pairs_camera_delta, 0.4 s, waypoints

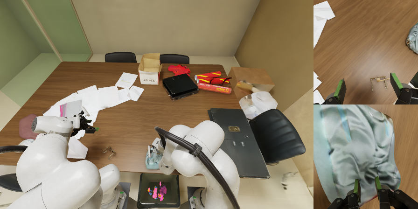R 51 395 1108, -1 49 87, -20 -85 48, 32. L -432 145 943, 43 15 89, 74 51 -44, 88. Camera 1187, -1 -64 -77

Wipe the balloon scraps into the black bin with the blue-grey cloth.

R: position x=-3 y=-22 z=-28 rotation rx=-2.9 ry=+0.0 rz=-0.1 grip=+55 | L: position x=+0 y=+0 z=+0 rotation rx=-0.1 ry=+0.0 rz=+0.1
